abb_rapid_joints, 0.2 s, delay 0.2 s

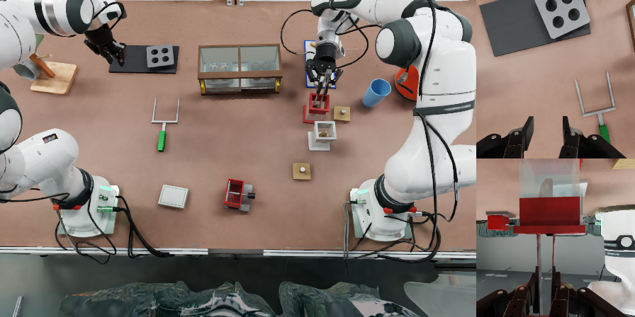R joints 9 52 5 -81 25 55 21, 367 -320 167, -98 15 -12, -15 -99 -1, 27. L joints 34 -22 -49 -141 -19 123 14, 427 415 241, 0 0 -100, -25 -97 0, 41. Camera -234 -27 1034, 36 1 -93, 1 -100 -1
T_ROB_R: MoveAbsJ [8.5,52.5,4.8,-81.3,25.3,54.6,21.2], vmax, fine, tool0;
T_ROB_R: g_MoveTo 27.0;
T_ROB_L: MoveAbsJ [34.5,-21.9,-48.9,-140.7,-19.1,123.2,14.1], vmax, fine, tool0;
T_ROB_L: g_MoveTo 40.6;

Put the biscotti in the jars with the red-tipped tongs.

T_ROB_R: MoveAbsJ [9.3,55.6,4.8,-77.9,22.8,54.2,20.5], vmax, fine, tool0;
T_ROB_R: g_MoveTo 24.7;
T_ROB_L: g_MoveTo 39.9;
